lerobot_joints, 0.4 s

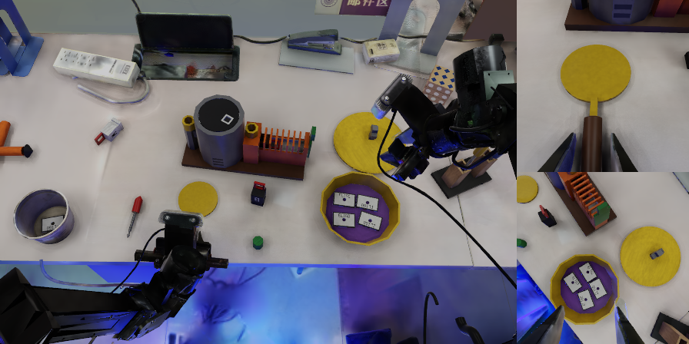R joints 5 92 96 -71 -21 -42, 358 -223 231, 33 38 -87, 76 -65 0, 42. L joints -47 92 22 30 -33 -24, 292 126 15, 81 -9 -57, -12 -99 -1, 33. Camera -11 8 840, 47 -2 -88, -2 -100 1
{"right_j1.pos": 4.8, "right_j2.pos": 92.4, "right_j3.pos": 96.0, "right_j4.pos": -70.6, "right_j5.pos": -20.8, "right_j6.pos": -41.6, "right_grip.pos": 47, "left_j1.pos": -46.8, "left_j2.pos": 92.4, "left_j3.pos": 21.6, "left_j4.pos": 30.3, "left_j5.pos": -33.1, "left_j6.pos": -23.7, "left_grip.pos": 37}

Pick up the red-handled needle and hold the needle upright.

{"right_j1.pos": 4.8, "right_j2.pos": 92.4, "right_j3.pos": 96.0, "right_j4.pos": -70.6, "right_j5.pos": -20.8, "right_j6.pos": -41.6, "right_grip.pos": 49, "left_j1.pos": -50.9, "left_j2.pos": 81.3, "left_j3.pos": 22.2, "left_j4.pos": 16.2, "left_j5.pos": -37.4, "left_j6.pos": -29.2, "left_grip.pos": 39}
